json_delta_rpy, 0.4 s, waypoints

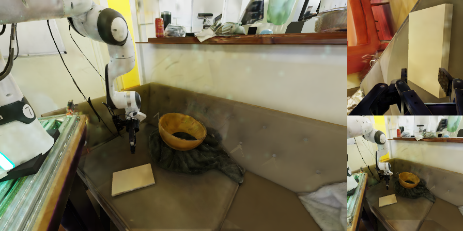R 267 194 100, -15 -86 -49, 1 49 -87, 49. Camera 285 -410 609, 29 83 -48, 94 -34 -2

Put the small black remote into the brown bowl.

{"arm": {"position": {"x": 83.5, "y": 6.6, "z": 164.4}, "rotation": {"roll": 11.0, "pitch": -10.6, "yaw": 3.1}}}
